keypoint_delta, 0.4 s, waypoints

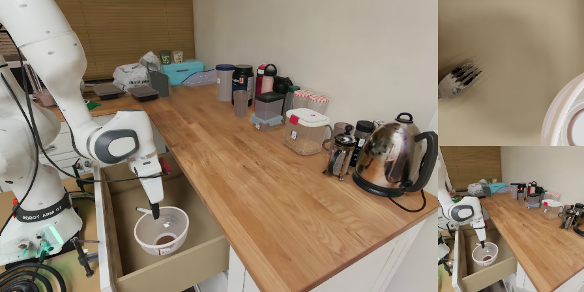R -205 561 569, 12 98 -18, 46 -21 -86, 9. Camera 484, 0 48 88, 100 0 0

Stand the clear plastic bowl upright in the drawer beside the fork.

R511560501496498498487503513
